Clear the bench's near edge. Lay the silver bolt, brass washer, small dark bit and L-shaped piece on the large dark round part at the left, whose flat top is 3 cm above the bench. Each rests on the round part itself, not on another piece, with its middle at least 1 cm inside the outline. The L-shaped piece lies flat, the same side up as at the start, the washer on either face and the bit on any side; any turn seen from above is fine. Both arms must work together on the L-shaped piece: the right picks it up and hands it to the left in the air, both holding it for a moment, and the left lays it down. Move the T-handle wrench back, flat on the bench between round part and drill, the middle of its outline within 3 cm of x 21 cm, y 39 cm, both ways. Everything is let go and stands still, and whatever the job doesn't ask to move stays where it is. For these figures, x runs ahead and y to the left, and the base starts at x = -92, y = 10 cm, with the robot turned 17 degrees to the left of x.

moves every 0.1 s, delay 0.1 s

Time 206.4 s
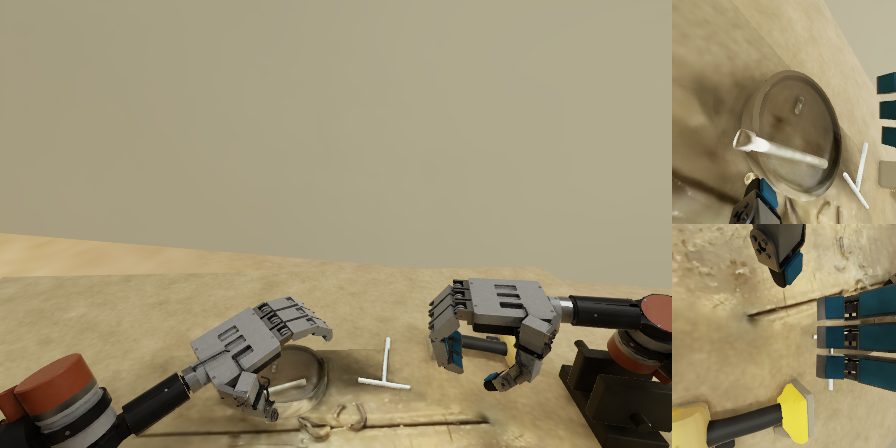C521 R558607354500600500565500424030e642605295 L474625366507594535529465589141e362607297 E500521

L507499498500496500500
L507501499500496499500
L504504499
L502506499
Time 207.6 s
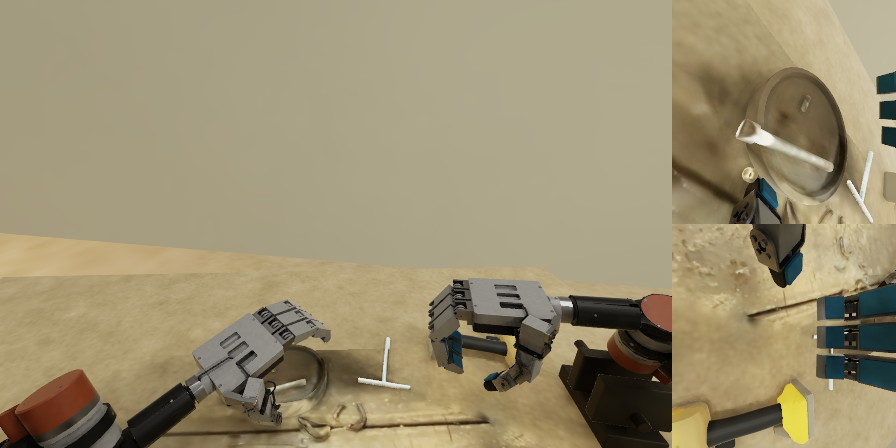C521 R558607354500600500565500424030e642605295 L474627367505594535522465591141e364613294 E500521

L496500500500499500500
L496500501
L497500501
L497499500500499500500
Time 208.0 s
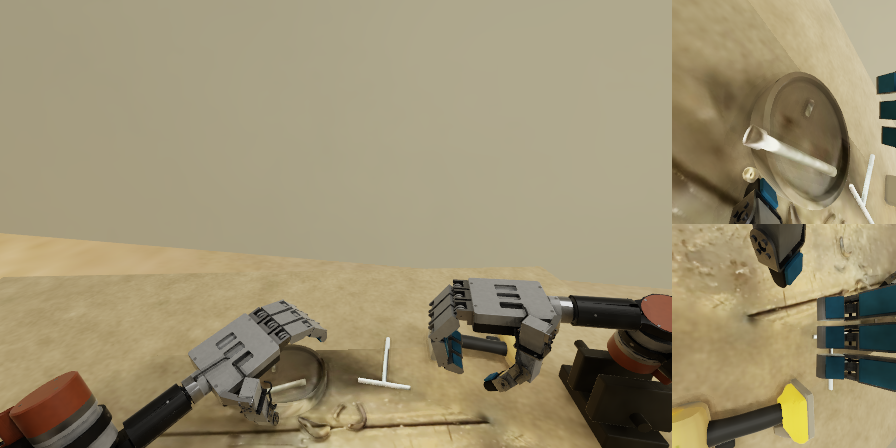C521 R558607354500600500565500424030e642605295 L472628367505594535521465591140e363613293 E500521

L497499500
L497500501
hold
L498500500500499501500
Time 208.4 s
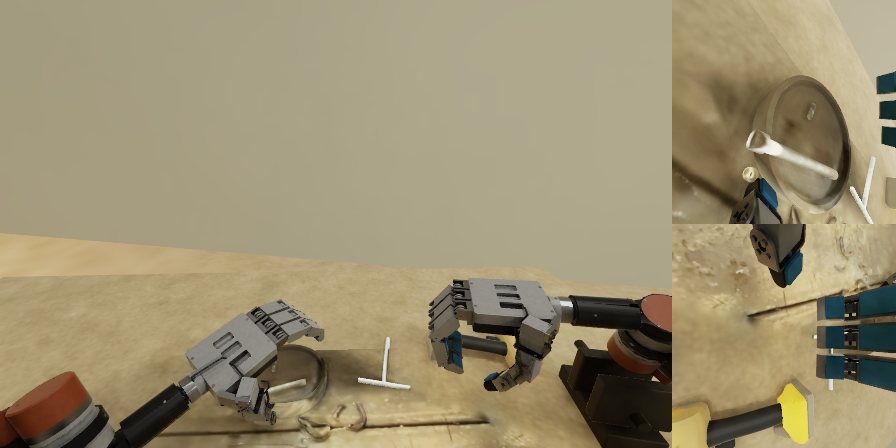C521 R558607354500600500565500424030e642605295 L471627367504594535521465591140e363613293 E500521

L498500500
L498499500
L498499500
L498499500e500504497
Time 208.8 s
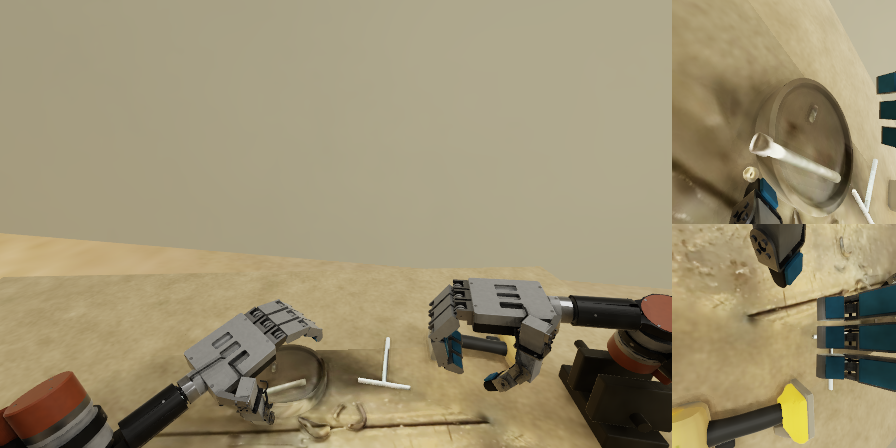C521 R558607354500600500565500424030e642605295 L470628367503594535520465592140e362613293 E500521

L498500500500499500500e500504496
L498500500
L498499500
L497499501
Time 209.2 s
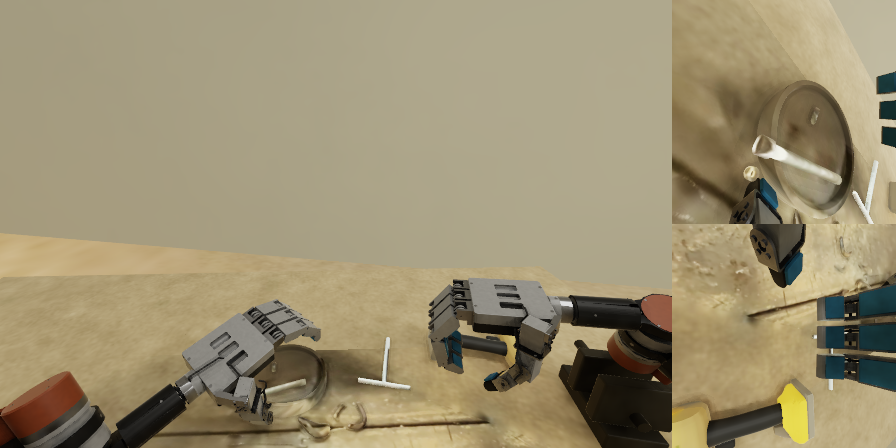C521 R558607354500600500565500424030e642605295 L469628367503594535519465592140e362613293 E500521

L497500501
hold
hold
hold
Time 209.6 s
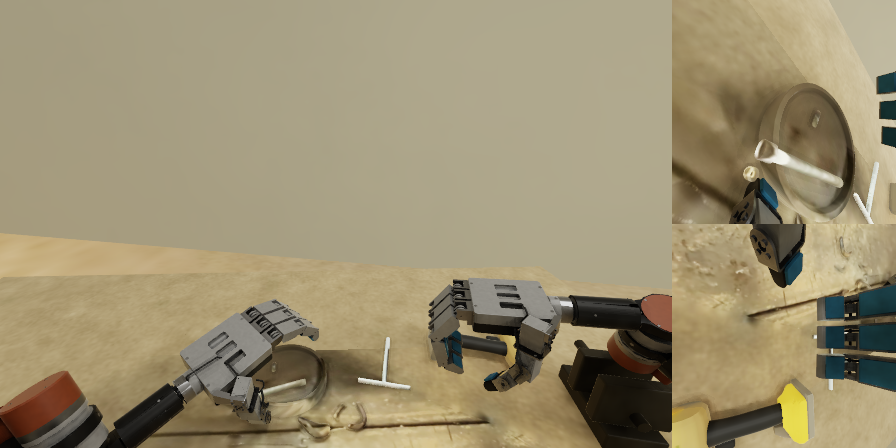C521 R558607354500600500565500424030e642605295 L468628367503594535519465592140e361613292 E500521

hold
L495500501500497499500
L490500502499495499500
L488502503497494500500
L487501504496494501500
L492500502498496500500
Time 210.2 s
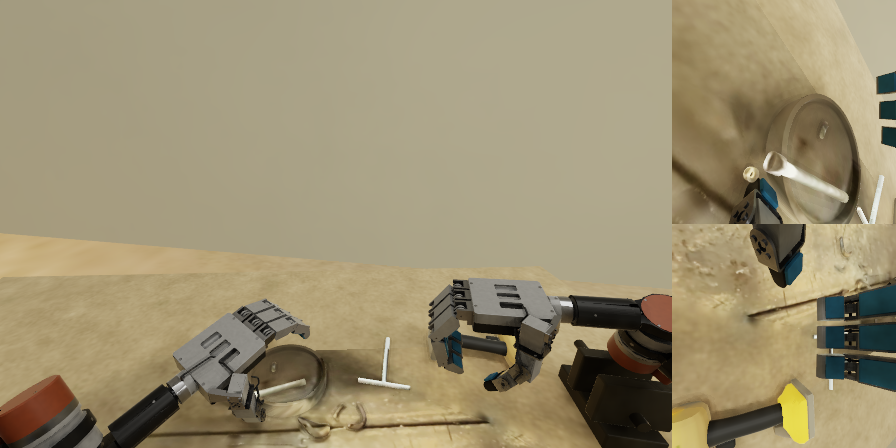C521 R558607358500600500566500425030e642605301 L464628373501595532511468594140e361614295 E500521

L491500502498496500500
L488502502496494500500
L492500502498496500500
L492500501498497500500
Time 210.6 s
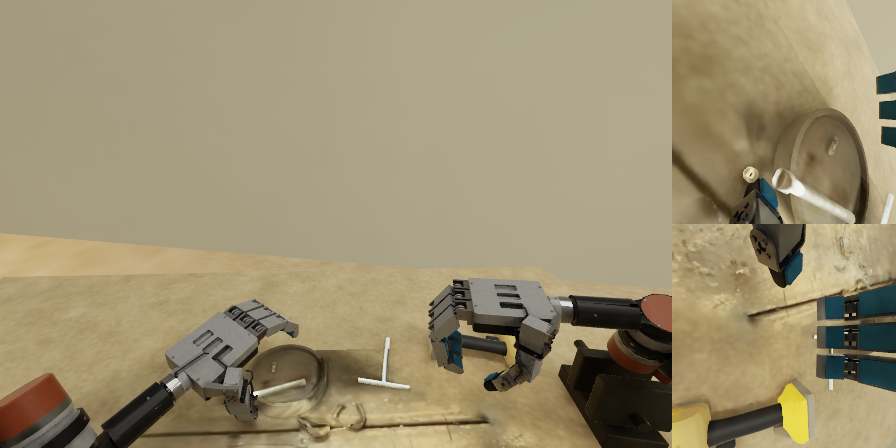C521 R558607358500600500566500425030e642605301 L460628374498596528505472596140e360613295 E500521

L488501501497496500500
L492501501498498499500
L493500501
L490500501e490491501
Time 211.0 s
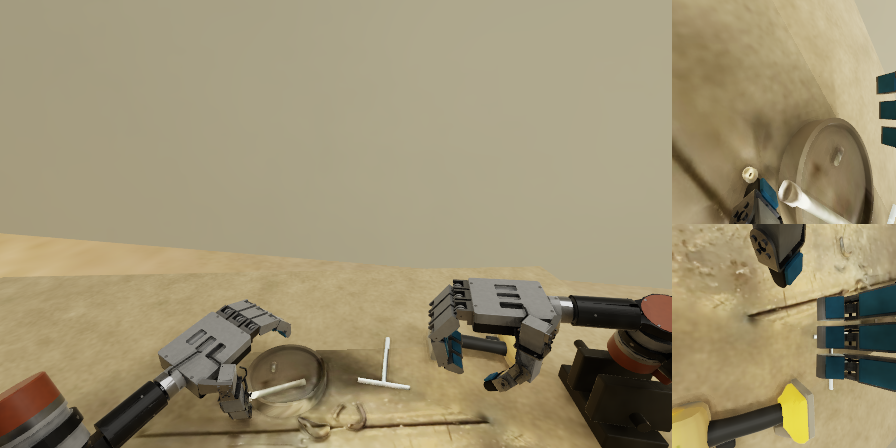C521 R558607358500600500566500425030e642605301 L456629374498597525501475597140e358612295 E500521

L493500501e492491502
L499499501
L504498500
L503482498499500500500
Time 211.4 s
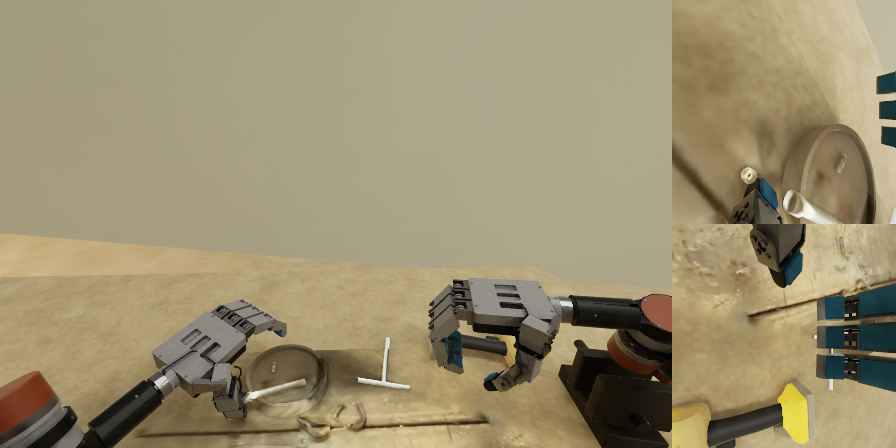C521 R558607358500600500566500425030e642605301 L454628374498597525501475597140e356609296 E500521

L500467495498500500500
L499477498
L500493500
hold
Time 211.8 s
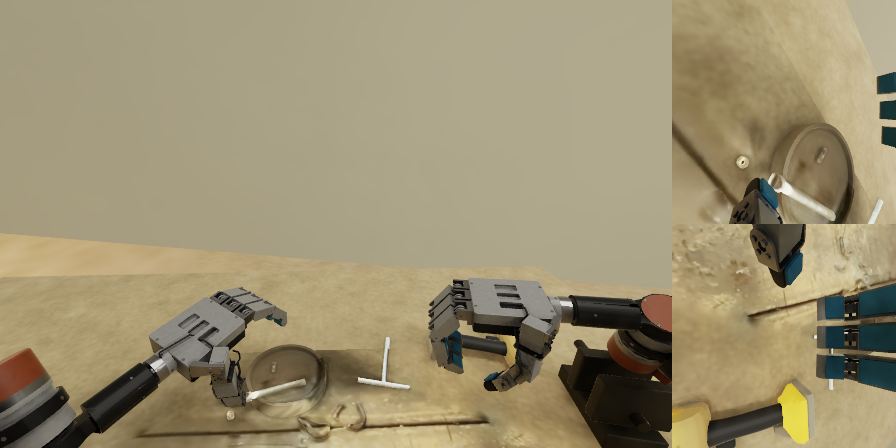C521 R558607358500600500566500425030e642605301 L455620373498597524501476597141e355603299 E500521

hold
hold
L498500498498494500481
L497500495495489499481
L499499493495489498487
